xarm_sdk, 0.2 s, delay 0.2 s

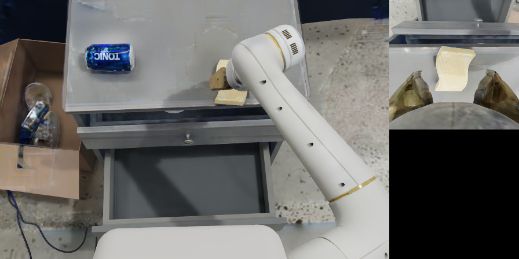R 578 -157 69, 27 11 -96, 1 99 12, 100. Camera 64 -11 1083, 37 -4 -93, -10 -100 0
arm.set_servo_cartesian([578.3, -157.3, 68.9, 173.1, 15.4, 177.9])
arm.set_gripper_position(479)

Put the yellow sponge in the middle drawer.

arm.set_servo_cartesian([589.9, -158.4, 67.5, 173.1, 15.2, 177.9])
arm.set_gripper_position(481)
